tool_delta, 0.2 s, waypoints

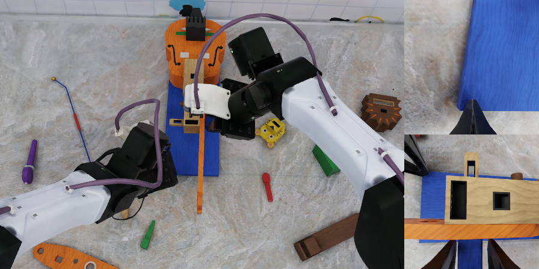R 37 727 409, -49 86 17, 2 -18 98, 27. L -58 812 348, 30 82 49, 91 -40 12, 0. Camera 841, 2 88 47, 100 -2 0

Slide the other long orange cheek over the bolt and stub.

R494496485502499501506 L505488439504498504500
